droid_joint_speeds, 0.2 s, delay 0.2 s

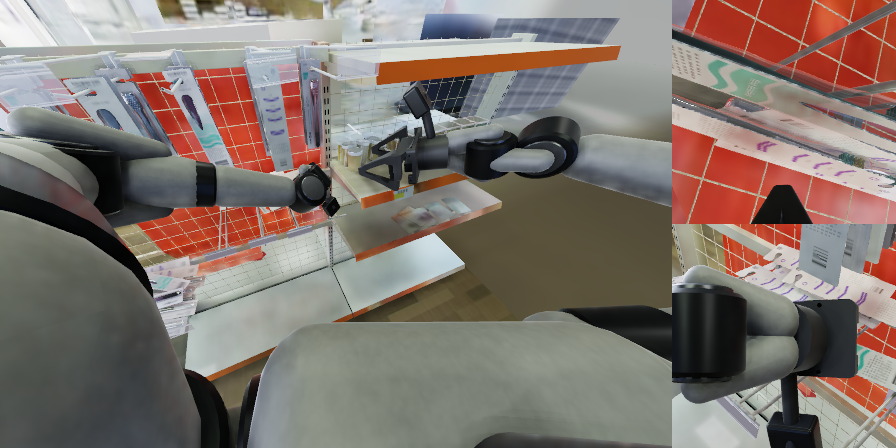R joints 41 115 85 -141 116 15 -18, 436 -11 1022, 37 88 -30, 92 -39 0, 89. L joints -72 43 -87 -110 -60 44 -76, 563 169 857, 60 44 -67, -74 62 -27, 0. Torso joints 619. Base. Camera 64 61 1222, 69 0 -72, -1 -100 0

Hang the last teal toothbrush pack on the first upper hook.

[0.00, 0.00, 0.00, 0.00, 0.00, 0.00, 0.00, 0.01, 0.10, -0.14, 0.16, 0.21, 0.13, 0.00, -0.05, 1.00, 0.000, 0.000, 0.000, 0.00]
